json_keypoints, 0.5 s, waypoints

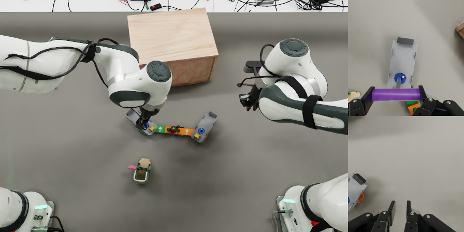R 340 -325 175, 0 0 -100, -1 -100 0, 22. L 326 78 116, 2 17 -98, 87 -48 -6, 72. Camera -60 -3 1028, 40 -3 -92, -3 -100 2
{"right": {"points": [340.1, -324.6, 294.5, 339.9, -303.6, 174.5, 339.6, -345.8, 174.5]}, "left": {"points": [323.0, 56.8, 233.8, 366.3, 55.2, 112.7, 285.5, 99.9, 118.6]}}

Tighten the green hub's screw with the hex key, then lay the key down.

{"right": {"points": [340.1, -324.7, 294.6, 339.9, -303.7, 174.5, 339.6, -345.9, 174.6]}, "left": {"points": [323.8, 54.6, 235.9, 349.0, 62.5, 115.9, 303.0, 87.8, 119.5]}}
